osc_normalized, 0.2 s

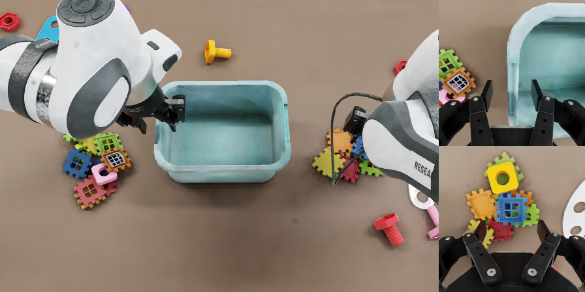R 491 -291 67, 0 1 -100, -29 -96 -1, 78. L 487 131 107, 0 -13 -99, 7 -99 13, 55. Camera 150 0 856, 38 2 -93, 6 -100 1

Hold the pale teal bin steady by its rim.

[0.003, -0.001, -0.053, 0.000, 0.000, 0.000, -0.77, 0.003, 0.000, -0.005, -0.002, -0.007, 0.003, 0.20]
